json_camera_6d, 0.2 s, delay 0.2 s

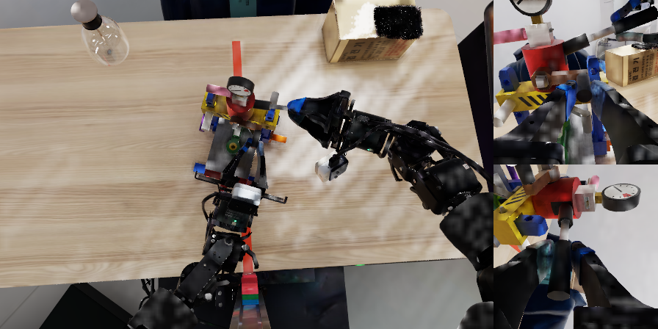R 75 -93 582, -90 -34 28, -14 -39 -91, 14. L 14 -38 610, 28 -96 3, 95 28 12, 12. Camera 750, 1 -22 -98
{"right": {"position": [0.075, -0.093, 0.582], "rotation": [-0.416, 0.857, -0.303, -0.137, -0.389, -0.911], "gripper": 0.014}, "left": {"position": [0.014, -0.038, 0.610], "rotation": [0.122, 0.006, -0.993, 0.952, 0.283, 0.118], "gripper": 0.012}}

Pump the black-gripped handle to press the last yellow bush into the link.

{"right": {"position": [0.078, -0.086, 0.608], "rotation": [-0.399, 0.848, -0.350, 0.063, -0.355, -0.933], "gripper": 0.000}, "left": {"position": [0.012, -0.037, 0.612], "rotation": [0.130, -0.008, -0.991, 0.952, 0.279, 0.123], "gripper": 0.000}}
